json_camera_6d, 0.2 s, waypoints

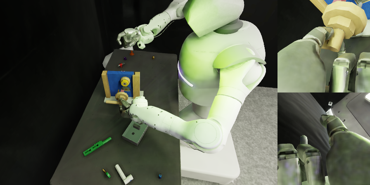R -74 -263 886, -17 82 -55, 98 18 -3, 44, tips -55 -63 201, -51 -116 200, -29 -73 101, -9 -76 96, 11 -84 87. L -106 51 952, -38 -63 68, 3 72 69, 17, tips -42 84 193, -44 112 194, -23 80 98, -2 81 92, 15 86 84. Camera 826, 0 -70 -72
{"right": {"position": [-0.074, -0.263, 0.886], "rotation": [-0.072, 0.542, 0.837, 0.983, 0.182, -0.033], "gripper": 0.044, "thumb": [-0.055, -0.063, 0.201], "index": [-0.051, -0.116, 0.200], "middle": [-0.029, -0.073, 0.101], "ring": [-0.009, -0.076, 0.096], "little": [0.011, -0.084, 0.087]}, "left": {"position": [-0.106, 0.051, 0.952], "rotation": [0.924, -0.282, 0.260, 0.027, 0.725, 0.688], "gripper": 0.017, "thumb": [-0.042, 0.084, 0.193], "index": [-0.044, 0.112, 0.194], "middle": [-0.023, 0.080, 0.098], "ring": [-0.002, 0.081, 0.092], "little": [0.015, 0.086, 0.084]}}

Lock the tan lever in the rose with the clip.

{"right": {"position": [-0.072, -0.266, 0.886], "rotation": [-0.126, 0.511, 0.850, 0.977, 0.212, 0.018], "gripper": 0.046, "thumb": [-0.054, -0.064, 0.201], "index": [-0.051, -0.116, 0.200], "middle": [-0.029, -0.073, 0.101], "ring": [-0.009, -0.077, 0.096], "little": [0.011, -0.084, 0.087]}, "left": {"position": [-0.100, 0.057, 0.961], "rotation": [0.933, -0.291, 0.213, 0.075, 0.733, 0.676], "gripper": 0.000, "thumb": [-0.042, 0.083, 0.193], "index": [-0.044, 0.112, 0.194], "middle": [-0.023, 0.080, 0.098], "ring": [-0.002, 0.081, 0.092], "little": [0.015, 0.086, 0.084]}}
